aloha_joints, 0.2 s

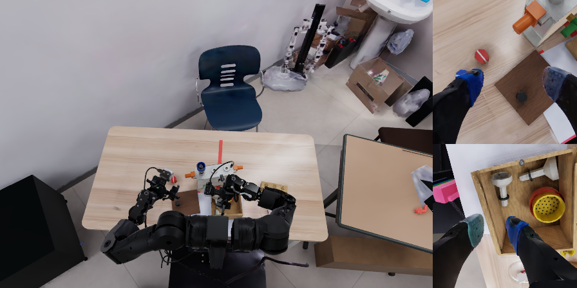R joints 45 25 -74 97 57 14 -83, 192 1 143, -14 19 -97, 98 -13 -17, 22. L joints 28 -61 -4 110 -52 -11 29, 270 229 182, 63 -32 -71, -45 -89 0, 59. Camera -176 15 1324, 50 2 -86, 4 -100 1
[0.481, -1.058, -0.064, 1.912, -0.907, -0.190, 0.501, 0.64, 0.791, 0.435, -1.284, 1.699, 0.996, 0.245, -1.443, 0.24]

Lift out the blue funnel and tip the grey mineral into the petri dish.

[0.481, -1.058, -0.064, 1.912, -0.907, -0.190, 0.501, 0.63, 0.737, 0.574, -1.218, 1.915, 0.948, 0.157, -1.343, 0.25]
